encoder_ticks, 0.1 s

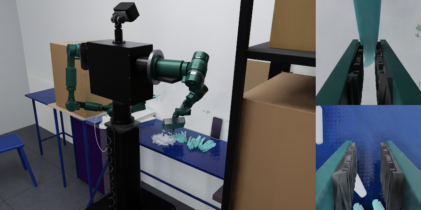R joints -47 104 29 -13 40 13 -3, 487 60 26, 45 48 -75, 76 -65 4, 18. L joints 97 96 -73 -80 30 -29 50, 376 139 301, 69 -69 20, -7 -35 -94, 9. Camera -1037 -1085 920, 72 60 -34, 64 -77 0
1515,3229,2378,1895,2498,2194,2009,18,3149,3139,1218,1134,2390,1717,2620,9

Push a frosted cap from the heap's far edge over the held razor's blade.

1525,3259,2343,1895,2235,2231,2352,18,3149,3139,1218,1134,2390,1717,2620,0
